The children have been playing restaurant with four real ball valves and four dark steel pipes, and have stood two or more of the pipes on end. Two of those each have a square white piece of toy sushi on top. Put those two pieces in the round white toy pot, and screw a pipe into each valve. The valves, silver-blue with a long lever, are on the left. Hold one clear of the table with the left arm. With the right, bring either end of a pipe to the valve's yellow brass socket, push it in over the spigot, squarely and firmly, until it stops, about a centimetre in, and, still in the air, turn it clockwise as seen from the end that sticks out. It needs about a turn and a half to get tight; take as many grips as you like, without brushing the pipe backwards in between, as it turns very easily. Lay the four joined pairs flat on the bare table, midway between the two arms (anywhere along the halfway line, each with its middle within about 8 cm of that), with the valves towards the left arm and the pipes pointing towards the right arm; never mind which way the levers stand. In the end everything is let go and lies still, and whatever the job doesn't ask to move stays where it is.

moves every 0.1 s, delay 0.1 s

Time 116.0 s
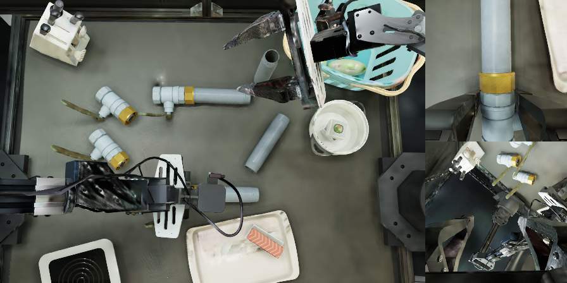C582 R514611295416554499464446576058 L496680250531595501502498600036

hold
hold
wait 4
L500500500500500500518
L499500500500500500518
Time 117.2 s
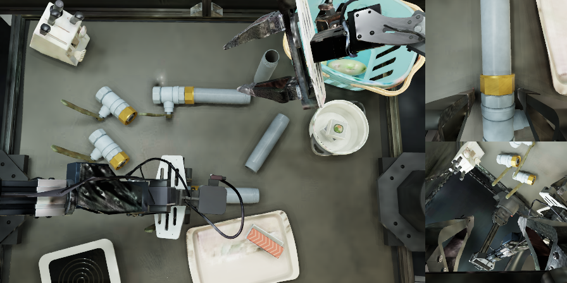C582 R514611295416554499464446576058 L497680250532595501502498600052

L498501500
R501495500504502494500 L495487500
R501492499509503488500 L493473500
R501489493514502485500 L491464500500501500500
R500490488516500484500 L491463500500502500500
R503498486516500483500 L489468503501507502500
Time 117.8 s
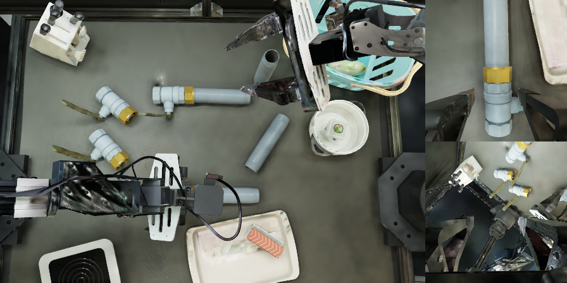C582 R515612294425566508460446574058 L495672250531595501502498600052

R504504485516500483500 L489472505502511503500
R506511483515500483500 L484477509502511503500
R506515482514500483500 L481479514502511503500
R507521481514500482500 L475482519501511503500
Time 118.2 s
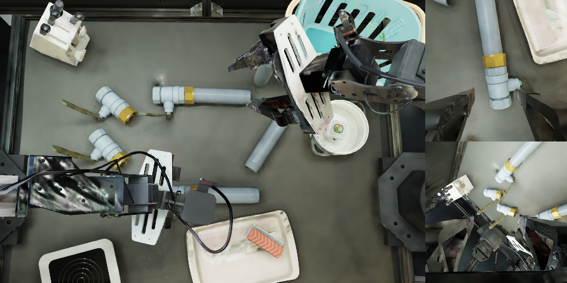C582 R517615290440578519451445568058 L491663250529596500515496599052

R507527480513500481500 L469487521501511504500
R508532480512499480500 L467491521501510504500
R510536480511499480500 L467494521501510504500
R507527486508499486500 L475498515500506503500
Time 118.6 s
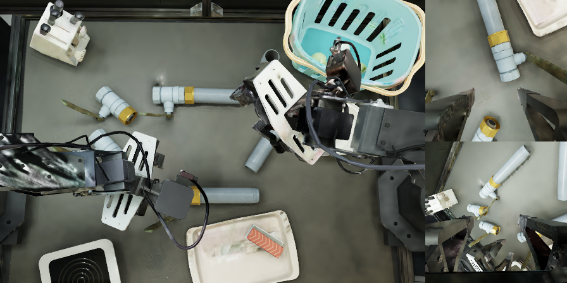C582 R520625282461586532438449560058 L481656256526597497532494594052

R508527486507500486500 L475501515499506503500
R510532486507501484500 L472502516500508504500
R509528487506500486500 L476502515500506503500
R508528486506499485500 L474504515499506504500
